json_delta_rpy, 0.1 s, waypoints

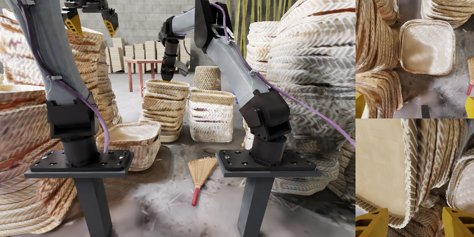R 525 42 379, 45 16 -88, -89 6 -45, 47. L 270 255 552, 46 1 -89, -1 -100 -1, 93. Camera -310 -2 485, 93 -1 -37, -1 -100 1

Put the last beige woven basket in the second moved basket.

{"right": {"position": {"x": 16.4, "y": 2.5, "z": -15.5}, "rotation": {"roll": 0.8, "pitch": -1.8, "yaw": -1.0}, "grip": 0.40}, "left": {"position": {"x": -0.1, "y": 0.0, "z": 0.2}}}
